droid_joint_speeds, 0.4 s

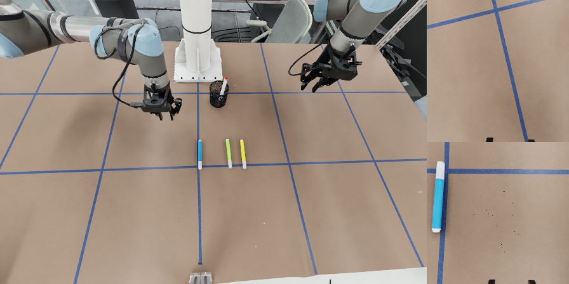R joints 29 -56 105 -98 102 69, 419 -128 116, 12 -2 -99, 0 -100 2, 40. L joints -49 -88 -131 -87 -122 -39, 365 427 217, 0 0 -100, -24 -97 0, 41. Camera 802 9 703, -41 7 -91, 6 100 5

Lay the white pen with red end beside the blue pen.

[0.11, -0.32, 0.44, -0.18, 0.23, -0.08, 0.54, 0.00, 0.00, 0.00, 0.00, 0.00, 0.00, 0.54]
